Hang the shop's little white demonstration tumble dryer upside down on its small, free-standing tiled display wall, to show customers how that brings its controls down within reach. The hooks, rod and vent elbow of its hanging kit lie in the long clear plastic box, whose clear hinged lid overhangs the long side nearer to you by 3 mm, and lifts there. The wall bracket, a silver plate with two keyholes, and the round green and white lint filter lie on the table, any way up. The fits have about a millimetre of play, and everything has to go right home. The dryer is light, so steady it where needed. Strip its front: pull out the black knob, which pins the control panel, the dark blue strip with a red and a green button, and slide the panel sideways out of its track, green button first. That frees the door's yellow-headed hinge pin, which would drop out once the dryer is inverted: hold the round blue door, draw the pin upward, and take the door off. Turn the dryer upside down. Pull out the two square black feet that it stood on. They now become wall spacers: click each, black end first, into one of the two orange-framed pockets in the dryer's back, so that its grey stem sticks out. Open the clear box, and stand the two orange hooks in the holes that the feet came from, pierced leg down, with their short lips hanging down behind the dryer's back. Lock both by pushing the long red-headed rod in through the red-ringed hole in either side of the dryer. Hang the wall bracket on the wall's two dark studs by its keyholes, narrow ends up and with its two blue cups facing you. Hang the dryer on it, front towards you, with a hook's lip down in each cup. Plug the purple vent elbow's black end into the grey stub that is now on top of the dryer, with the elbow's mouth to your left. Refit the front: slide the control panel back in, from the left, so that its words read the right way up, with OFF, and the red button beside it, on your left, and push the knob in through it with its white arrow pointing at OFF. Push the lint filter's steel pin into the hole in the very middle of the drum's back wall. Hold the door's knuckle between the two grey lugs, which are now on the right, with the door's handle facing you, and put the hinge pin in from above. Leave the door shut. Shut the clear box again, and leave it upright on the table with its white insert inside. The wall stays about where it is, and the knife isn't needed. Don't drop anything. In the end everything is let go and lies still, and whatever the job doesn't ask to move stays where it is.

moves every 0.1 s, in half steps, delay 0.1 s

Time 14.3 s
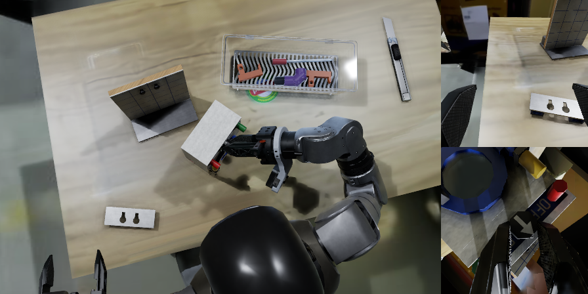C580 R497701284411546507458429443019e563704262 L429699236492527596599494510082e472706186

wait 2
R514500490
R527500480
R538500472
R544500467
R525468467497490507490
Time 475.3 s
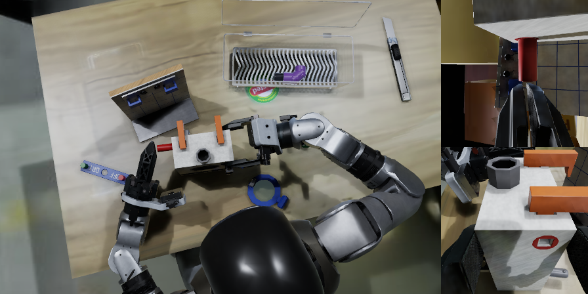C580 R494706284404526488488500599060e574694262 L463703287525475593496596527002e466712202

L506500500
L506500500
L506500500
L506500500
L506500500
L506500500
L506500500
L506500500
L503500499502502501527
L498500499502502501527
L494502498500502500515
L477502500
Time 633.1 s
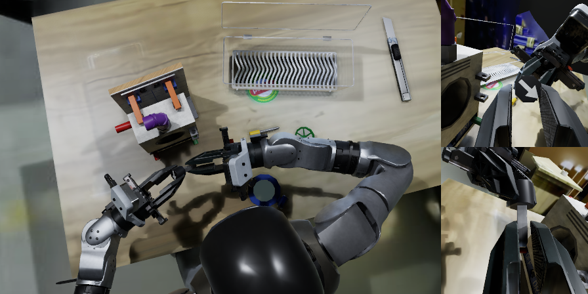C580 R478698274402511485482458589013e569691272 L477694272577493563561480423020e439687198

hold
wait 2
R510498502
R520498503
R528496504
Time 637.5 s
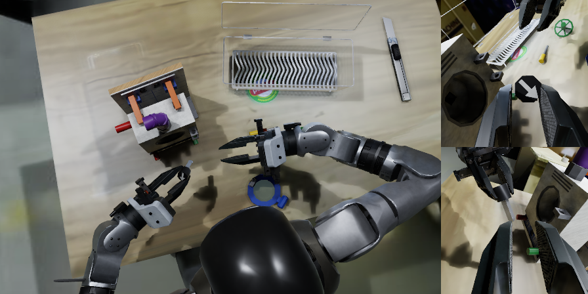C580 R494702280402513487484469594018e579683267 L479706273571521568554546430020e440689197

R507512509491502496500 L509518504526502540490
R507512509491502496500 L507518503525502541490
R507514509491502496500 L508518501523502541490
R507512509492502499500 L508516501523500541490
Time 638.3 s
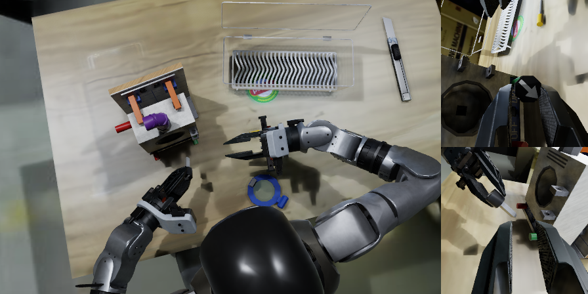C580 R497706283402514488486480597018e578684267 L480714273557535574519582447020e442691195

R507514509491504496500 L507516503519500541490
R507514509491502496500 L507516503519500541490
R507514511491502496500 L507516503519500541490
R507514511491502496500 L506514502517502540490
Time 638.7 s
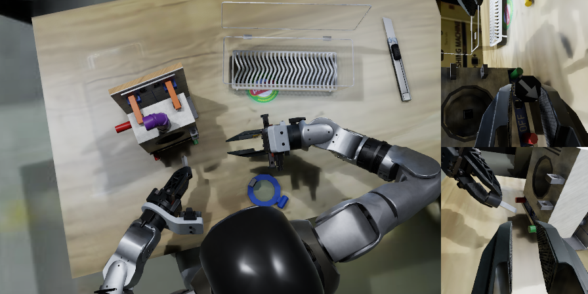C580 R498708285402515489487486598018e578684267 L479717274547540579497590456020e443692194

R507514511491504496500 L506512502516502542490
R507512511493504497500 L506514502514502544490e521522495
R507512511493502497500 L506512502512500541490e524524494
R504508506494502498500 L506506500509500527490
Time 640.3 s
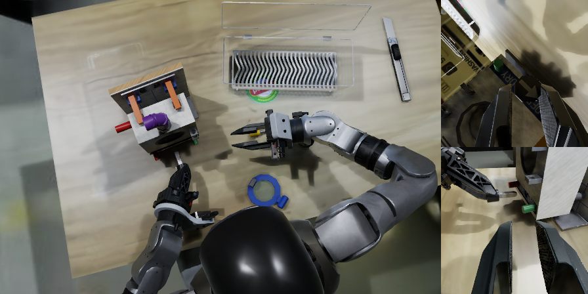C580 R500714289402518491491500600018e577686267 L476724277516548586437573471020e449699195

R503504503498500499500 L509502505502502505490
R503504503 L510502502
R503502503 L513500500
L513498500
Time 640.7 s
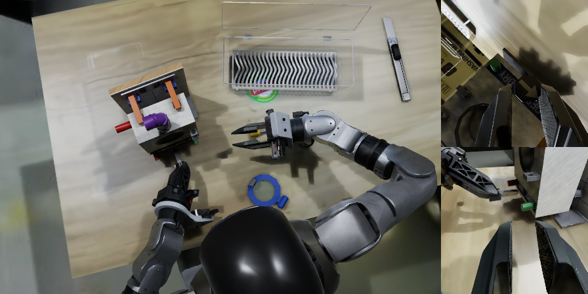C580 R501714290402518492492501600018e577686267 L475724278514548587435570472020e450700196

L513498500
L513498499
L513498499
L513496499
L513496499
L513496499
L513496499
L513496499
L511496500
L508496501
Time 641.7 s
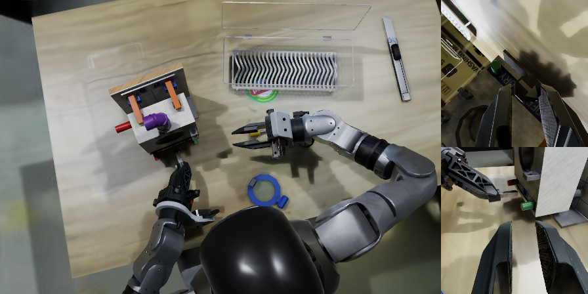C580 R501714290402518491492501600018e577686267 L476725278515548586435570472020e450700196

L504498501
L504498501
L504496501
L502498501
hold
L502496501
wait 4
L499500504
L497500507501498503490
L496500511
L494504511503496503490
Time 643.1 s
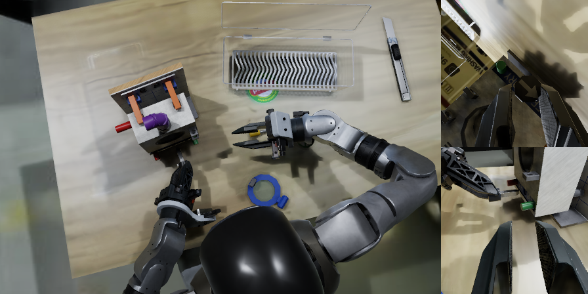C580 R501714290402518492492501600018e577686267 L477724279515547587435571473020e450701196

L492506510
L492506510503496503490
L493504506
L497502503
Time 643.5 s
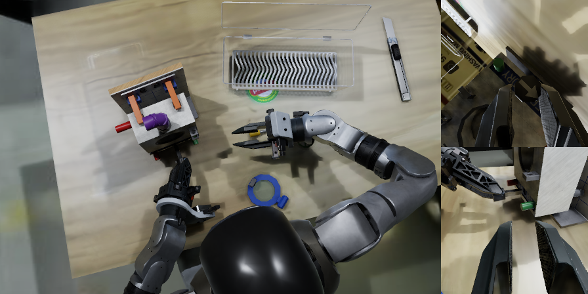C580 R501714290402518492492501600018e577686267 L476724280513546588434570473020e450702197

hold
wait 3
L497504501
L497504503
L496504505
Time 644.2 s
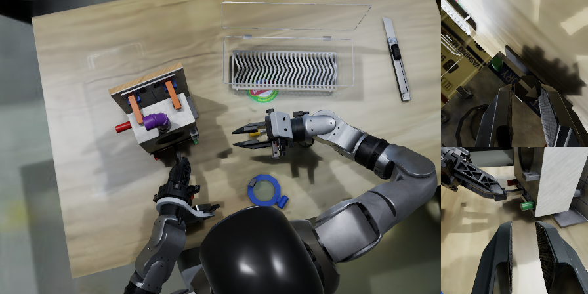C580 R501714290402518492492501600018e577686267 L475724280512546588434570473020e450702198

L495502507
L497500507
L497500507
L499500508
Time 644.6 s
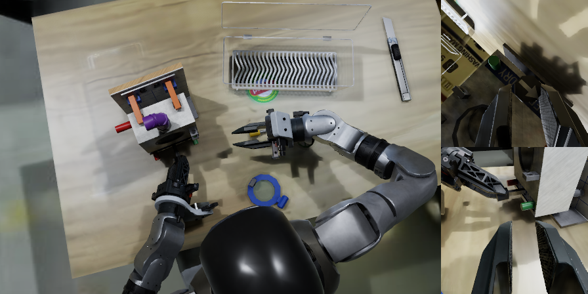C580 R501714290402518492492501600018e577686267 L474724281512545588433569473020e450702198

L498502506
L497500507
L497500507
L497500507
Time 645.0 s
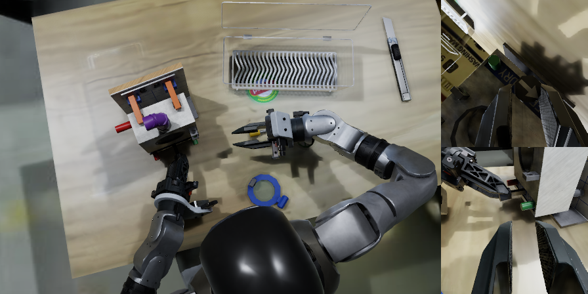C580 R501714290402518492492501600018e577686267 L474725283512545588433569473020e450702199

L495500507
L496500505
L497500503
hold
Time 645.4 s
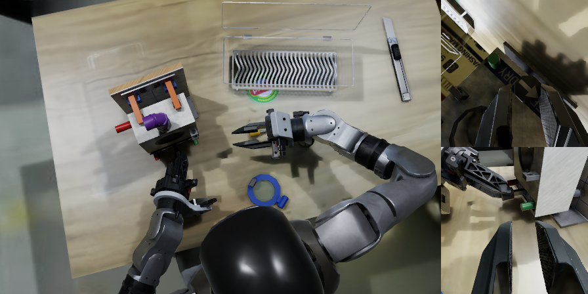C580 R501714290402518492492501600018e577686267 L474725283512545588433569474020e450702200

hold
L496500505497498497490
L495498509
L495500509
L495500509
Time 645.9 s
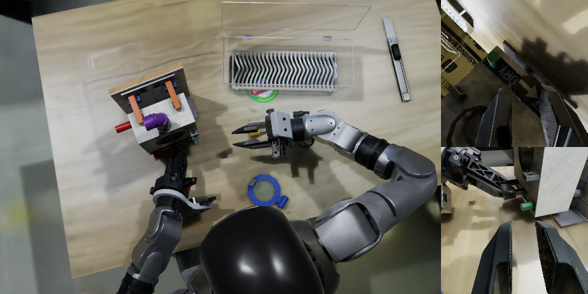C580 R501714290402518492492501600018e577686267 L474724284512546588434570473020e449703201

L495500509
L494500511499498497490
L495500507
L497500503
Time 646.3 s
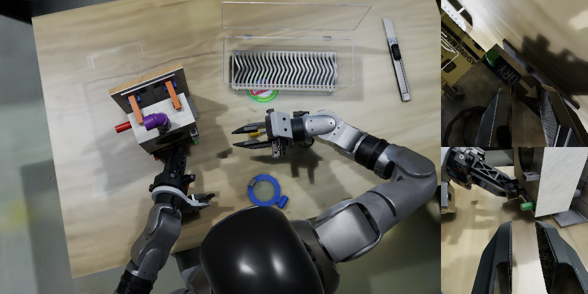C580 R501714290402518492492501600018e577686267 L473724286512546588434570472020e449703202

hold
hold
L496498505
L495498509
L494500511
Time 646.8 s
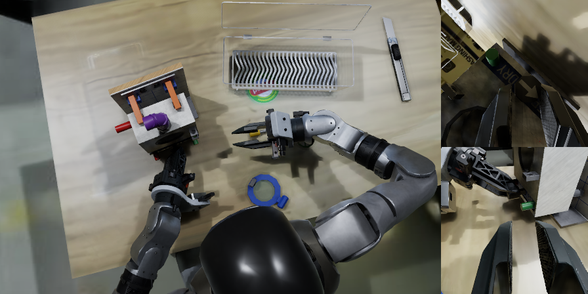C580 R501714290402518492492501600018e577686267 L473724286512546588435570472020e449703203

L494500511501500498490
L494500511
L494498511
L495500507
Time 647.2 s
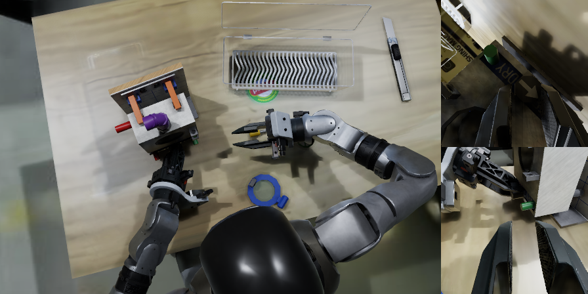C580 R501714290402518492492501600018e577686267 L472725288512546588435570472020e449703204

L497500503
L497498503
L497498503
L497498503
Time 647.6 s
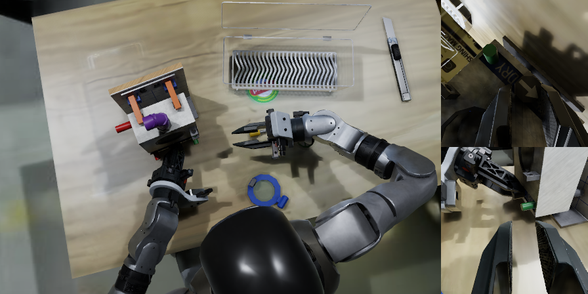C580 R501714290402518492492501600018e577686267 L472725288513546588435571473020e449703205

L497498503
L495498502
L495500502
L495500502
L495500502
L495498502
L495500502
L495500502
L495500502502498501514
L495500502502498501510
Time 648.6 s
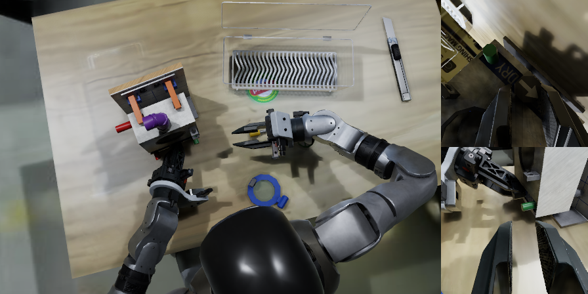C580 R501714290402518492492501600018e577686267 L472725288513546588435571473020e449703205

L496498500502498501507
hold
hold
hold
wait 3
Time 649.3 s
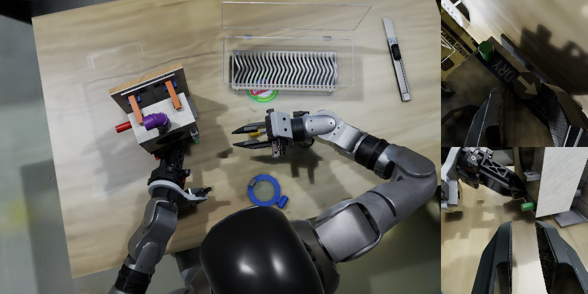C580 R501714290402518492492501600018e577686267 L472725288512546588436571472029e449703205

hold
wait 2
R500492504499500497500 L499496491
R501484509500498496500 L498490482
R501476513498496495500 L496484475
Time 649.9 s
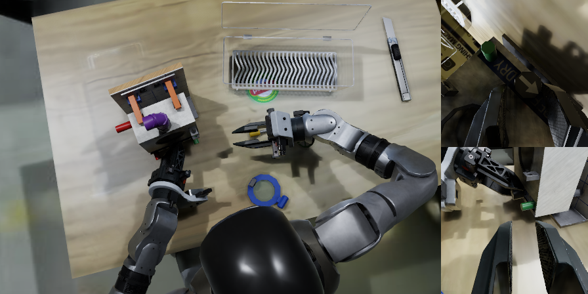C580 R501714290402519491491501600018e577685268 L472724287513546588435571472029e449703204

R501472515498496495500 L496482475
R501478513 L498480476
R500482511 L499480474
R501486509499500497500 L498480471500502496500
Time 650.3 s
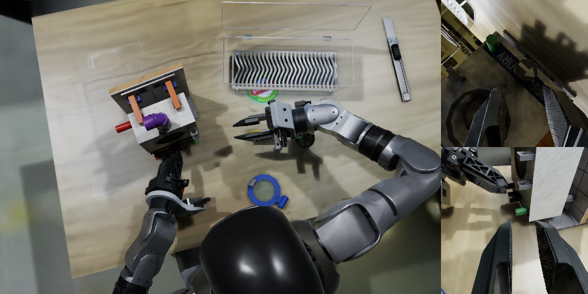C580 R501710293403522489489501599018e577681270 L471721283512545588434570473029e447700199

R501484509 L497482473
R500480511500498496500 L501476479497514484500
R499476515500496496500 L504472482497524473500
R502474518 L506476485494532466500
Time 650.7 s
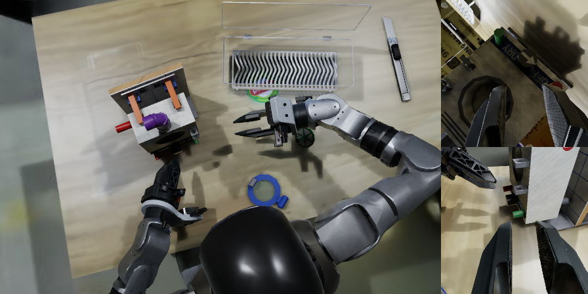C580 R501707294404524488488501599018e578679271 L470718278518545587436573476029e444695196

R504474518500498496500 L505478491493532461500
R505474521500498496500 L504480495489530462500
R504474523500498494500 L507480494487530461500
R504476523 L507482492485528460500
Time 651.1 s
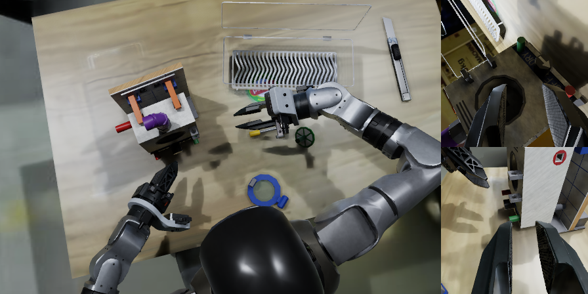C580 R502703297405527485485501599018e577676273 L472713277544542580447583485029e438685197

R506476524500500494500 L505484491483526460500
R506474524 L509488488477526459500
R506474524500500494500 L510484491476524461500
R504474523 L512484490474522460500
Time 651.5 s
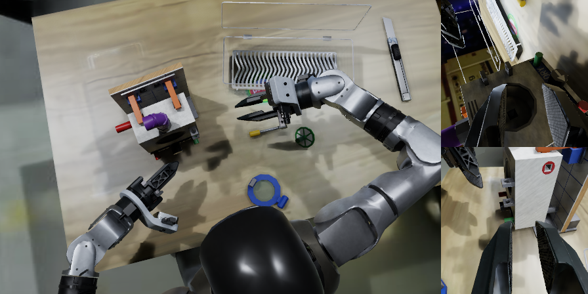C580 R502699300406530484483501599018e576673275 L473710276565537567462591485029e435683203

R506474524 L517486489470520459500
R506474524499504497500 L517486489468518460500
R505472526 L519486490468516460500
R505472526501504496500 L520486492465514461500
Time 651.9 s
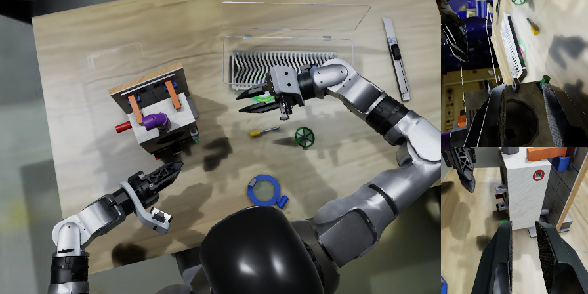C580 R503695303407532483483501599018e576671276 L477708274580532552479594474029e434684211

R507472526 L523484496465512461500
R507472526 L525484496465508463500
R505472526499504497500 L526486499464504465500
R506480519 L516488502475500476500
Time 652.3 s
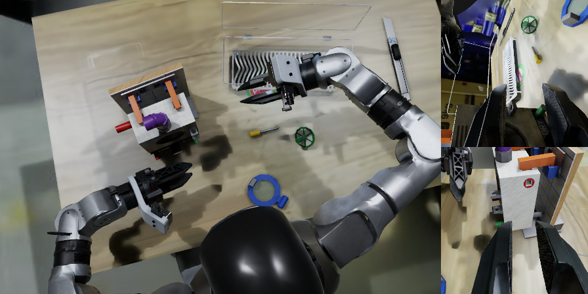C580 R503690306407534484483501599018e575669277 L482707273589524539495590456029e434684217

R504488512 L517490506476498478500
R504494508 L521492508474498478500
R502494507 L521490508476498478500
R502492507 L522490508475496480500
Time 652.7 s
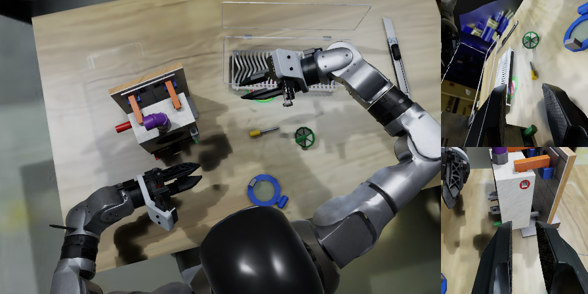C580 R504689307408536484484502599018e574668278 L486707272592519534505582442029e435685219

R502492507 L524492509475496482500
R502492507 L526492510475496480500e507514505
R502492507 L526494512475494482500e507516503
R502492507 L526496512475492482500
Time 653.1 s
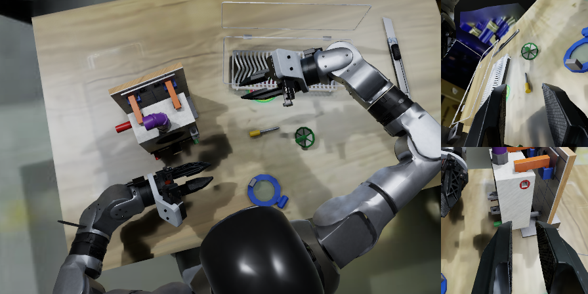C580 R504689307408535484484502599018e574668278 L492707272593515533513571431029e435687220

R500494506 L526494516476492485500
R500496504 L519496511481494487500
L520500510481494489500
L524500511481494489500
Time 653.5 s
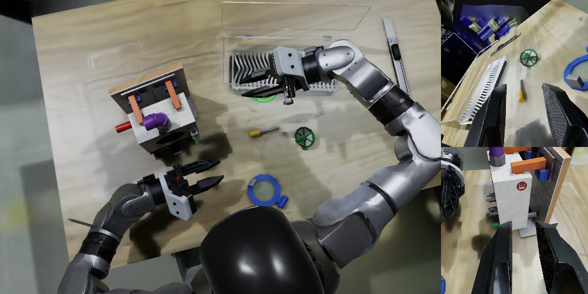C580 R504689308408535485485502599018e574668278 L496707273593513534520560423029e437689220

L529502513477492487500
L526504512479492488500
L526504512479492488500
L527506512479492488500
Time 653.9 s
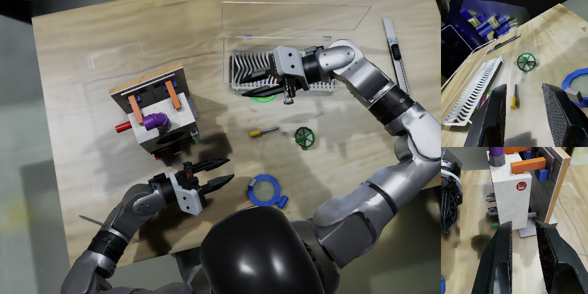C580 R504688308408535485485502599018e574668278 L501708274593512535525550417029e438691221

L529506515478490490500
L527508514480490490500
L522506510484492492500
L521508512483494494500
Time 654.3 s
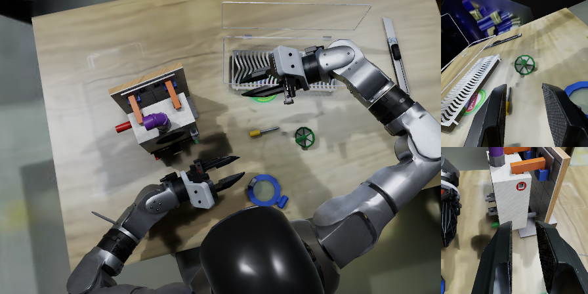C580 R504688308408535485485502599018e574668278 L506710276592511538531539414029e439693222

L523508513483494494500
L529510515481492493500e516520508
L529508515483492494500e519520507
L526508516483490494500
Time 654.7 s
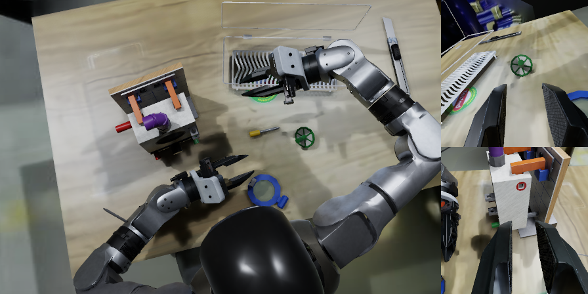C580 R504688308408535485485502599018e574668278 L511712277591513540535529411029e441695224

L516502515489492496500
L519504513489494496500
L522508515486494497500
L527512514484494496500
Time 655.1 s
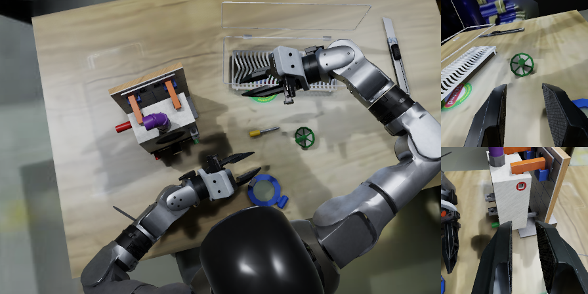C580 R504688308408535485485502599018e574668278 L514714279589515543540522411029e444698225

L529514515486494497500
L527514514486494497500
L523516517485492499500
L519510513487494500500
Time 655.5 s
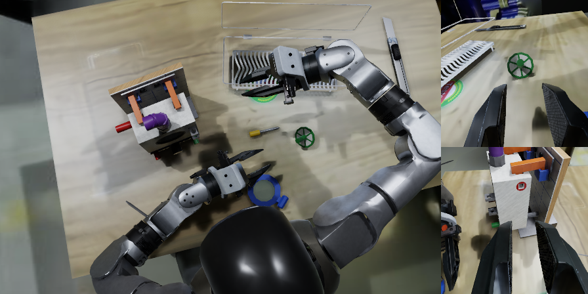C580 R504688308408535485485502599018e574668278 L519717281587517546543515411029e447700227

L519512513489494500500
L519510513492496499500
L519510511492496499500
L515510512491496501500
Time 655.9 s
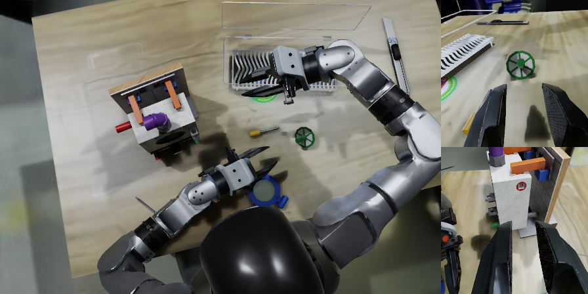C580 R504688308408535485485502599018e574668278 L523719282586520548546510412029e449702229

L515510512491498501500
L515508512492498499500
L514508509494498500500
L512506509494498500500
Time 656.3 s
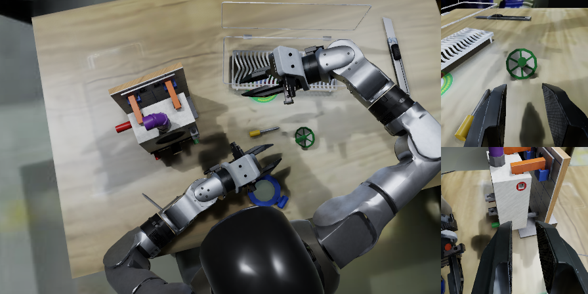C580 R504688308408535485485502599018e574668278 L525720284585522548548507413029e452703231

L512504507
L510504508496498499500e514508503
L510504508496498499500e514508503
L509502510496498499500
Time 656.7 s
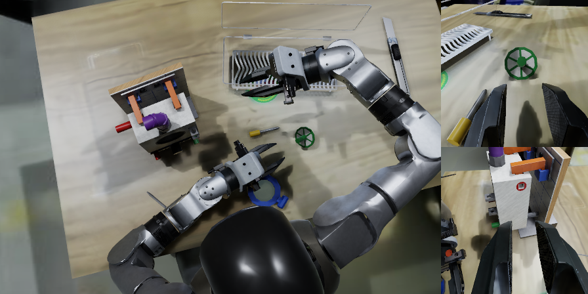C580 R504688308408535485485502599018e574668278 L527722285584523549549504413029e453703232

L507504511
L509502510497498501500
L510502508
L512502509496498500500
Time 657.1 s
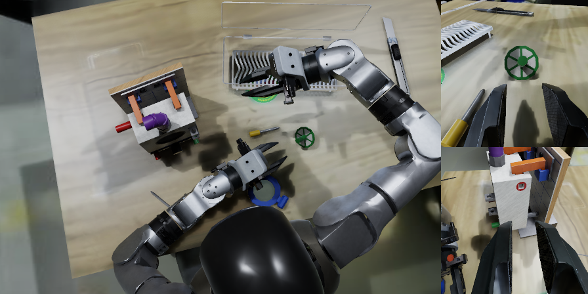C580 R504688308408535485485502599018e574668278 L528723285584525549550502413029e455704232

L512500509
L510502508496498499500
L505500508
L504498506
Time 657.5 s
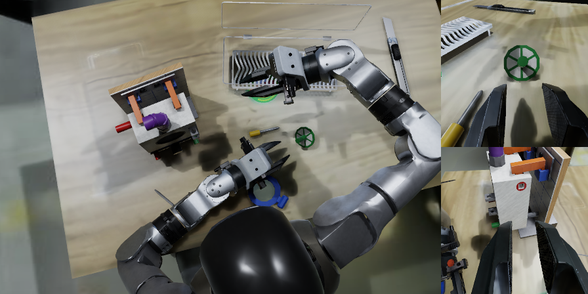C580 R504688308408535485485502599018e574668278 L529724286583526550551501414029e456705233

L505496504
L505494504
L505496504
L503496503
L503496503
